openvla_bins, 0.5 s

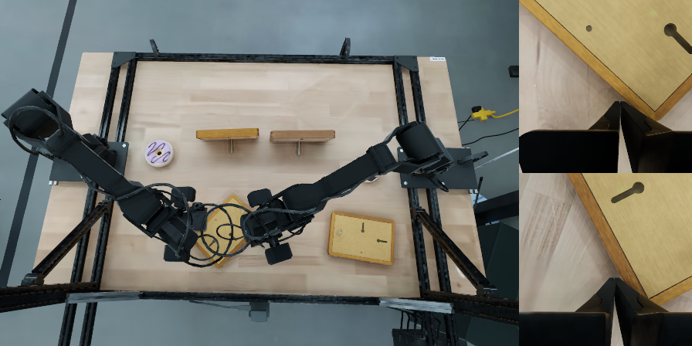R 2 160 855, -34 39 85, -31 -91 29, 0. L -184 150 859, 25 31 92, -3 95 -31, 0. Camera 884, -1 -30 -95

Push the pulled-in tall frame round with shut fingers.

127 109 134 128 128 128 2 130 148 121 129 138 124 0
